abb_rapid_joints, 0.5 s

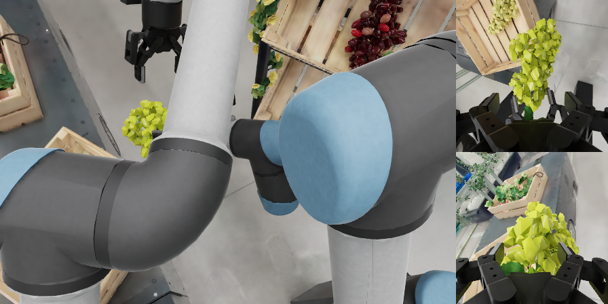R joints -184 -59 136 -220 -55 14, 548 -17 855, 69 52 -50, 22 -81 -53, 69. L joints -217 -38 36 -56 -87 -48, 631 -47 937, -38 36 -85, 8 -90 -42, 85. Camera 168 49 1566, 35 -19 -92, -49 -87 0
T_ROB_R: MoveAbsJ [-184.5,-58.6,135.9,-219.5,-55.0,14.3], vmax, fine, tool0;
T_ROB_R: g_MoveTo 69.2;
T_ROB_L: MoveAbsJ [-217.4,-38.2,35.8,-56.0,-86.7,-48.1], vmax, fine, tool0;
T_ROB_L: g_MoveTo 84.9;

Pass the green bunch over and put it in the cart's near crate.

T_ROB_R: g_MoveTo 30.4;
T_ROB_L: MoveAbsJ [-215.9,-40.9,51.2,-65.7,-87.8,-46.4], vmax, fine, tool0;
T_ROB_L: g_MoveTo 85.0;
